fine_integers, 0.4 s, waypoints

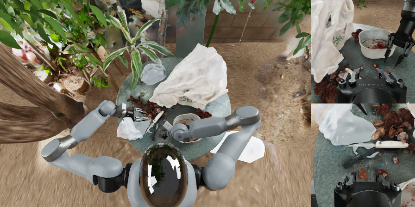R 297 -9 80, 23 32 -92, 80 -60 -1, 41. L 388 92 165, 6 -81 -58, -100 -7 1, 41. Camera -19 13 1313, 41 2 -91, 2 -100 -2
29680,-923,7971,-26029,-12950,-5275,4059,38772,9179,16536,17226,-15948,8770,4099

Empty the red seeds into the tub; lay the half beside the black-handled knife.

29680,-923,9571,-25824,-12929,-5656,4176,38722,9107,16531,17216,-15958,8803,4174
